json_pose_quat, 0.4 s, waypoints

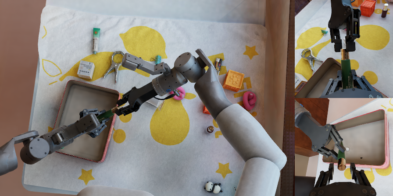R 358 84 147, -46 74 -49, 80 9 -60, 36. L 326 131 123, 56 -61 -57, -79 -59 -15, 21. Camera 146 -32 1366, 20 3 -98, 14 -99 0
{"right": {"position": [0.358, 0.084, 0.147], "rotation": [0.501, -0.670, -0.544, -0.067], "gripper": 0.036}, "left": {"position": [0.326, 0.131, 0.123], "rotation": [0.147, 0.774, -0.429, 0.442], "gripper": 0.021}}

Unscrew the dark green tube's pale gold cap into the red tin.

{"right": {"position": [0.351, 0.093, 0.139], "rotation": [0.503, -0.668, -0.545, -0.062], "gripper": 0.023}, "left": {"gripper": 0.000}}
